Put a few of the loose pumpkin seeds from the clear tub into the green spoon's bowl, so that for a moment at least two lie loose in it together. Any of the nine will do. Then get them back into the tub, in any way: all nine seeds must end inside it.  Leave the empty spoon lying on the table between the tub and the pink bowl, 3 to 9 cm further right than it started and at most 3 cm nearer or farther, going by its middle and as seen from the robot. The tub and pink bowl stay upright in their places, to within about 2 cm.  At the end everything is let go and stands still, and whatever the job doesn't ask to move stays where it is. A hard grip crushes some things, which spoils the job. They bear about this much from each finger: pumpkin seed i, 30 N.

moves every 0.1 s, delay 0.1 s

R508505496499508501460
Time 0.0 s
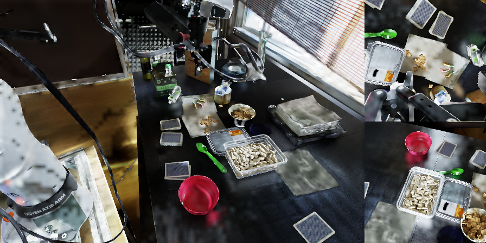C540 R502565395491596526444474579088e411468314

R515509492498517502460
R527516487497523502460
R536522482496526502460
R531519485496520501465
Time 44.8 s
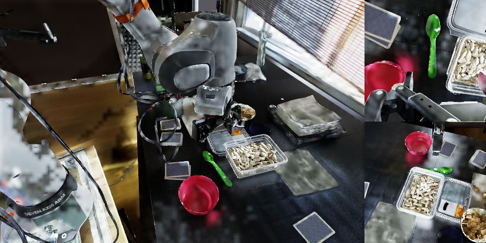C540 R523608359509600505588490546088e432470324

hold
hold
hold
hold
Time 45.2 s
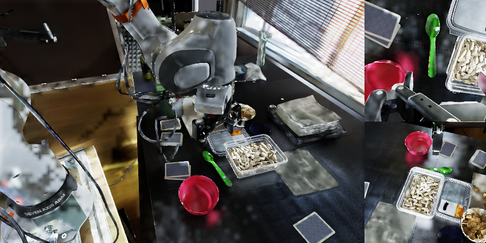C540 R523608359509600504588490546088e432470324

hold
hold
hold
hold
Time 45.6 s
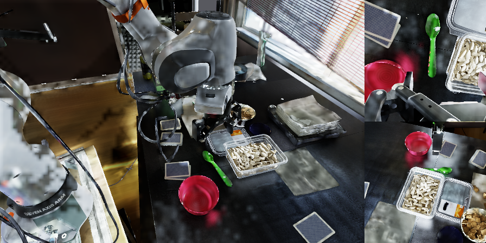C540 R523608359509600504588490546088e432470324

hold
hold
hold
hold
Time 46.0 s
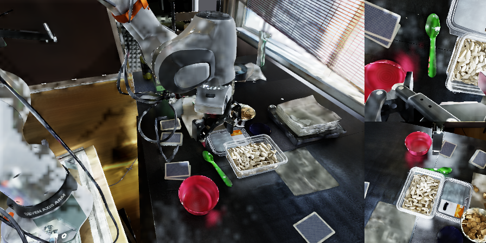C540 R523608359509600504588490546088e432470324

hold
hold
hold
hold
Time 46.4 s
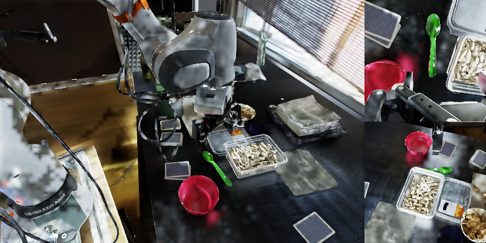C540 R523608359509600504588490546088e432470324

done
